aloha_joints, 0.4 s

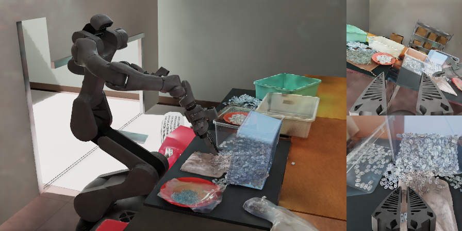R joints 10 -42 -99 -98 127 -24 -55, 628 -98 40, 49 6 -87, 13 -99 0, 18. L joints 141 -17 -9 -167 -18 31 -12, 359 247 179, 94 -3 -35, 10 -94 33, 119. Camera 1012 -1729 827, -32 88 -34, 94 34 0
[2.455, -0.299, -0.158, -2.914, -0.311, 0.537, -0.211, 0.99, 0.173, -0.740, -1.731, -1.715, 2.221, -0.422, -0.958, 0.15]

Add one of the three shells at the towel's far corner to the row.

[2.455, -0.299, -0.158, -2.914, -0.311, 0.537, -0.211, 0.99, 0.242, -0.881, -1.761, -1.863, 2.289, -0.461, -0.978, 0.11]
